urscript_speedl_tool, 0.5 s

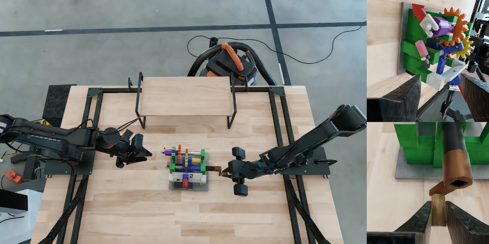R 152 980 225, -71 71 3, 5 0 100, 13. L -161 884 270, 82 56 -10, 57 -80 17, 39. Camera 1042, -2 90 43, 100 2 0

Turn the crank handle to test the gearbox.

speedl(in_tool([0.014, 0.070, -0.017, 0.00, 0.00, 0.00]), a=5) # right
rq_move(246) # right
speedl(in_tool([0.004, -0.002, -0.002, 0.00, 0.02, 2.00]), a=5) # left
rq_move(126) # left
